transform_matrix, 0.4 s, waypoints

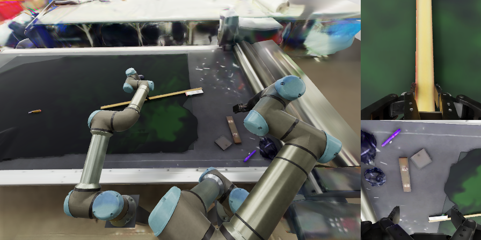R 374 -356 423, 48 2 -88, -2 100 1, 88. L 913 275 27, 6 -26 -96, -97 -25 0, 33. Camera -109 -38 974, 62 1 -78, -1 -100 -2
right matrix: -0.878 -0.021 0.479 0.374 -0.011 1.000 0.022 -0.356 -0.479 0.014 -0.878 0.423; gripper: 0.088
left matrix: 0.244 -0.968 0.064 0.913 -0.931 -0.252 -0.263 0.275 0.270 0.005 -0.963 0.027; gripper: 0.033

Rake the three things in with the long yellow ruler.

left matrix: 0.073 -0.997 0.018 0.901 -0.958 -0.075 -0.276 0.272 0.277 0.003 -0.961 0.031; gripper: 0.000
